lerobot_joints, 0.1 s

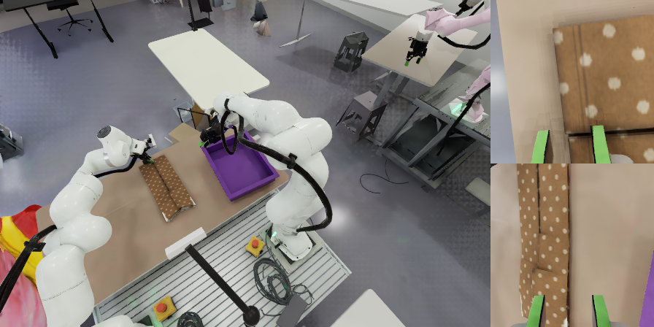R joints -14 -3 12 -129 59 120 -30, 540 -263 169, 15 73 -67, 1 -68 -73, 36. L joints -11 57 -26 -57 10 125 63, 735 3 28, 10 -30 -95, -99 -1 -10, 30. Camera -212 -10 1081, 47 -33 -82, -57 -82 0
{"right_j1.pos": -14.1, "right_j2.pos": -2.6, "right_j3.pos": 12.3, "right_j4.pos": -129.0, "right_j5.pos": 58.8, "right_j6.pos": 119.6, "right_j7.pos": -30.4, "right_grip.pos": 41, "left_j1.pos": -10.9, "left_j2.pos": 57.3, "left_j3.pos": -26.2, "left_j4.pos": -57.0, "left_j5.pos": 9.9, "left_j6.pos": 124.6, "left_j7.pos": 63.3, "left_grip.pos": 34}

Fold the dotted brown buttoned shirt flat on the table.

{"right_j1.pos": -14.1, "right_j2.pos": -2.6, "right_j3.pos": 12.3, "right_j4.pos": -129.0, "right_j5.pos": 58.8, "right_j6.pos": 119.6, "right_j7.pos": -30.4, "right_grip.pos": 40, "left_j1.pos": -11.0, "left_j2.pos": 57.6, "left_j3.pos": -26.0, "left_j4.pos": -57.1, "left_j5.pos": 10.1, "left_j6.pos": 125.1, "left_j7.pos": 63.3, "left_grip.pos": 35}
